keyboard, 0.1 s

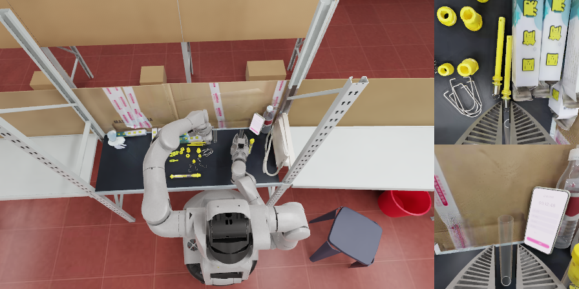R 145 1366 773, 11 42 90, 99 0 -12, 33. L -48 1435 773, 13 99 11, -8 -10 99, 10. Camera 1453, 0 89 46, 100 0 0

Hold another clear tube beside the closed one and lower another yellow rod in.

R> x17 L> x5
